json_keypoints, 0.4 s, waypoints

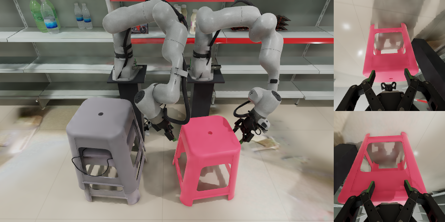R -431 -451 427, -6 45 -89, -99 -15 -1, 86. L -470 -68 497, 9 -50 -86, 99 17 0, 86. Camera -1276 -33 1349, 77 0 -64, 0 -100 0
{"right": {"points": [-423.0, -504.5, 533.7, -378.5, -442.6, 427.1, -482.8, -458.8, 426.4]}, "left": {"points": [-480.1, -8.0, 601.0, -417.7, -58.9, 497.5, -521.8, -76.5, 497.3]}}

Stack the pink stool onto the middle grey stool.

{"right": {"points": [-391.9, -534.8, 484.9, -349.9, -456.4, 388.6, -454.3, -472.5, 387.9]}, "left": {"points": [-473.4, -38.0, 487.1, -409.2, -101.7, 392.2, -513.4, -118.9, 392.0]}}
